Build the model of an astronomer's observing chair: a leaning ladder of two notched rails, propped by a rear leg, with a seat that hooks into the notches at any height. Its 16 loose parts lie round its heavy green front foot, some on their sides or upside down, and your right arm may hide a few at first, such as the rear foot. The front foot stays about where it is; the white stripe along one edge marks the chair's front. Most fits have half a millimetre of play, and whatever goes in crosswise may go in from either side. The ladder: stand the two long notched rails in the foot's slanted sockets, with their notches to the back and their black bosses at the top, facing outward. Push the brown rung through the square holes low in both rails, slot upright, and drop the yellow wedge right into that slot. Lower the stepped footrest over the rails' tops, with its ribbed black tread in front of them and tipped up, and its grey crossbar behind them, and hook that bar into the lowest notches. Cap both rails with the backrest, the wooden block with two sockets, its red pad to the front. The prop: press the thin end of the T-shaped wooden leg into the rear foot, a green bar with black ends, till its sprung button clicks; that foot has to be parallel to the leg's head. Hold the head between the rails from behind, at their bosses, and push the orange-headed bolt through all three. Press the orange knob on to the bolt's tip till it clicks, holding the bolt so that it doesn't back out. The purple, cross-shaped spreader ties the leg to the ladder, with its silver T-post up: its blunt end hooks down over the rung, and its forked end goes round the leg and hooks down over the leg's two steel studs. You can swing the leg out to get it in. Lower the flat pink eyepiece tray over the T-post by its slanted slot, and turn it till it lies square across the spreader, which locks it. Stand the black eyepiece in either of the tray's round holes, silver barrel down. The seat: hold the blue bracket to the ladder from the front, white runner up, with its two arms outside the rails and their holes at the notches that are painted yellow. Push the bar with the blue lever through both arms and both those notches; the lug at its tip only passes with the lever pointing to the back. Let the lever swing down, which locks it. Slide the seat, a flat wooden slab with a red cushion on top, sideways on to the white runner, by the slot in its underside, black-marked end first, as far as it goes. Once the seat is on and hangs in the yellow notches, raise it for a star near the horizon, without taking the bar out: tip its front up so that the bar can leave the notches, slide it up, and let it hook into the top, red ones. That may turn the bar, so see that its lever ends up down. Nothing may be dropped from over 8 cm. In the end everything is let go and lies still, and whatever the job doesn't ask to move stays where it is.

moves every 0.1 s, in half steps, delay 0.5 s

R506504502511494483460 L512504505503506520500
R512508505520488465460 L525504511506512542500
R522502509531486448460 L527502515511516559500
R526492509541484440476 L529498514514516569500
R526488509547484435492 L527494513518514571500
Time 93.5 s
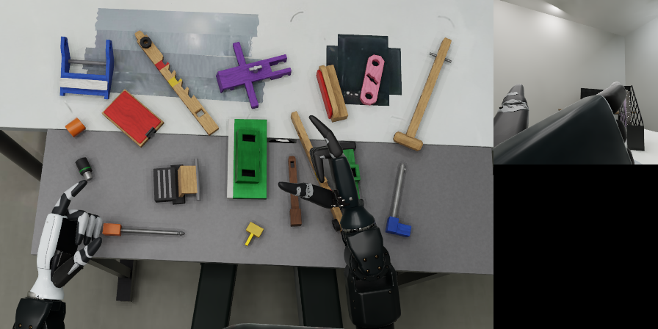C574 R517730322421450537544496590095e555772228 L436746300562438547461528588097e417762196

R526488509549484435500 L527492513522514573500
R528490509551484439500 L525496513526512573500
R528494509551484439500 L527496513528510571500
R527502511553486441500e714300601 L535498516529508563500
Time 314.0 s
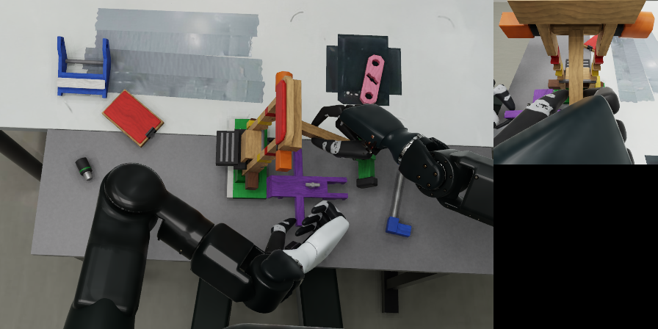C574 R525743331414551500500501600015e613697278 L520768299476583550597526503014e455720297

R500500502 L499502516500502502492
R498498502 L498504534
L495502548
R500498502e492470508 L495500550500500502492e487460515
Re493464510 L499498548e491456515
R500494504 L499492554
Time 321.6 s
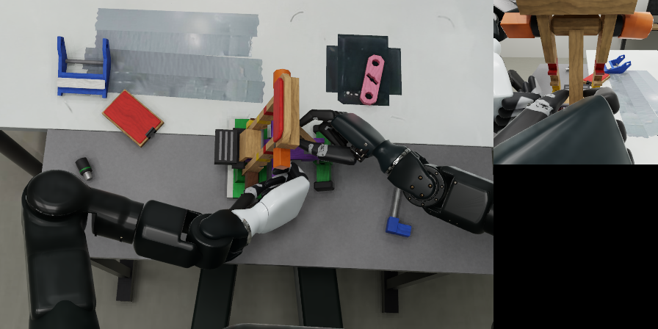C574 R518747332401514500500501600015e609712278 L510769316497585553600503501013e428720295

L496512496
L496512496
L496510496
L496510496
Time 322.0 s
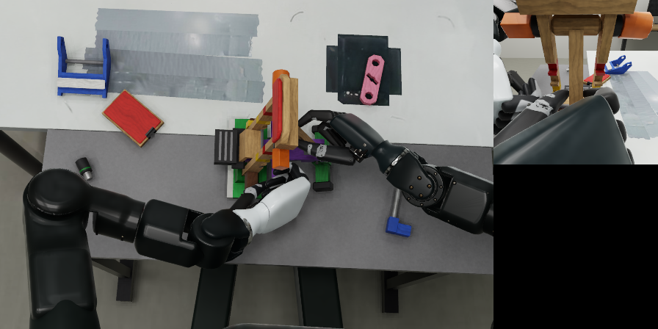C574 R518746332401514500500501600015e609712278 L510769316496585553600504501013e429719295

L496510496
L496510496
L496508498
L496506498
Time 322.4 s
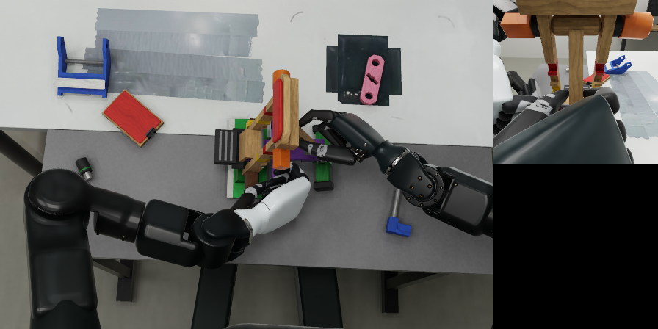C574 R518747332401514500500500600015e610714277 L510769316496585553600504501013e429719295

L496506498
L498504498
L498504498
hold
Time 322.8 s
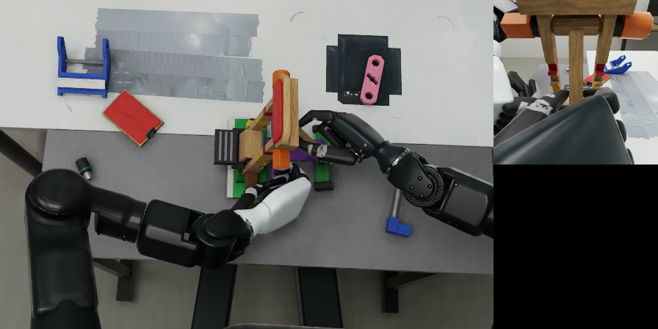C574 R518747332401514500500500600015e610714277 L510769316495585553600505501013e430719295

hold
hold
R498500500 L500496500490498501492
L504490502480496501492
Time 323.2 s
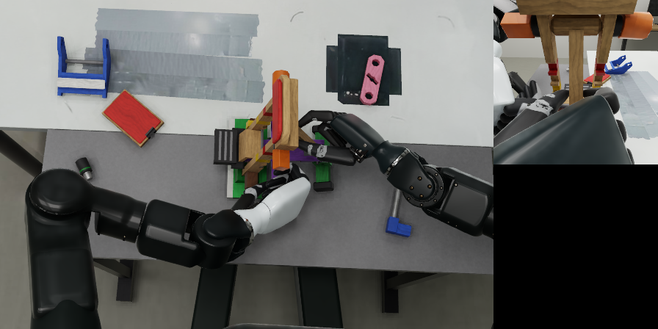C574 R518747332401514500500500600015e610714277 L510770316495585553600505501013e430719295

L506484504484498501492
L506484506492500500492
R498498502500500502491 L504486508494500500492
R498496500e500514494 L504488508
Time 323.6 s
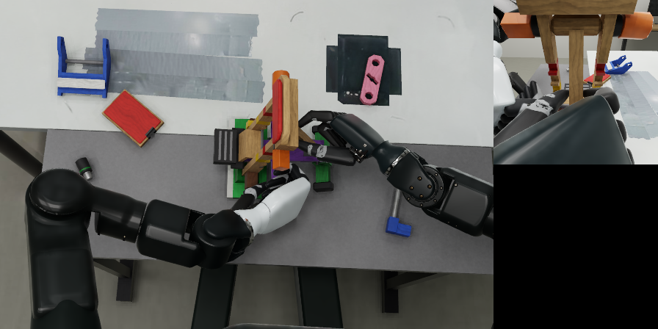C574 R518747331401514500500500600015e610714277 L509770316494586551600506502013e430719295

R498496500e502514492 L506490508498502498492
L506490504
L506490504
L506490504
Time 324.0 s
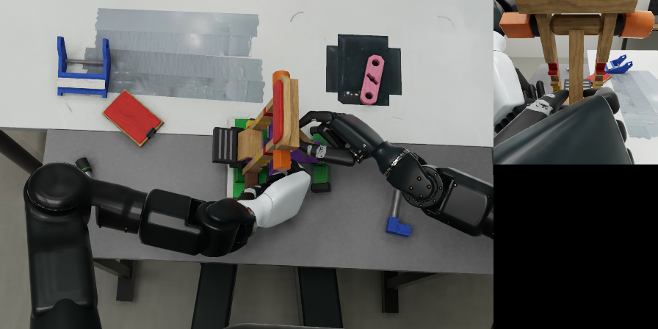C574 R518747331401515500500501600015e610715277 L509770315491591541600509503013e430716297

L506490504
L506490504
L506492504
L506492504
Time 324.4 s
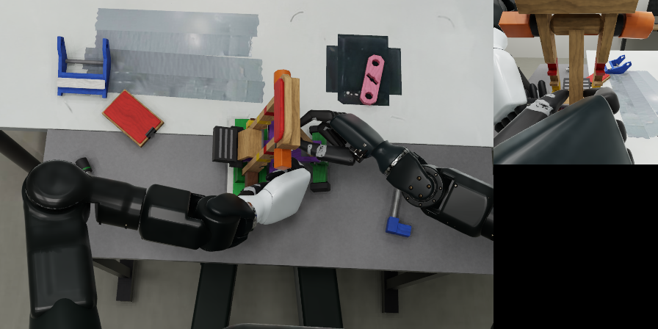C574 R518747332401514500500500600015e610716276 L509770316490592538600509503013e430715297

L506492504
L504494504
L504496502
L504496502
